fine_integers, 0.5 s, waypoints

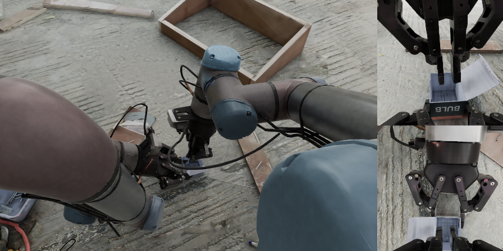R 494 -4 74, -12 19 -98, 97 25 -7, 13. L 489 17 19, 14 -78 -61, -99 -17 0, 47. Camera 59 38 759, 62 -4 -78, -7 -100 0
49380,-415,7421,-17997,-23134,-1115,1299,48875,1704,1859,18383,-15477,9046,4708

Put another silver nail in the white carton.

49341,-16906,3997,-12269,-28698,-367,1295,48888,1718,1868,18385,-15497,9052,4701
